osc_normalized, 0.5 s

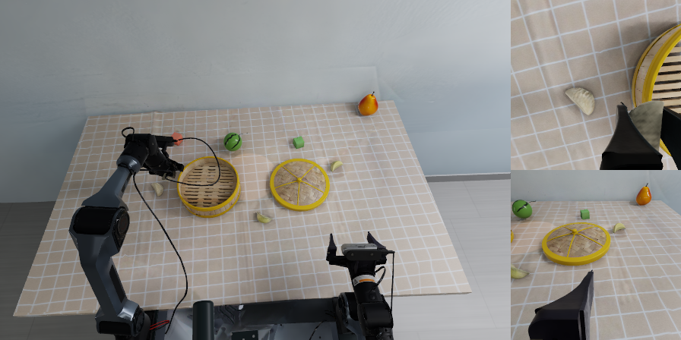R 171 -313 141, 93 -7 -36, -6 -100 3, 100. L 449 238 103, 18 -5 -98, -20 -98 1, 30. Camera -89 -42 933, 54 -2 -84, -6 -100 -2

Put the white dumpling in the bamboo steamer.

[0.000, 0.000, 0.000, 0.000, 0.000, 0.000, -1.00, -0.153, -0.300, 0.073, -0.003, 0.005, -0.160, 1.00]
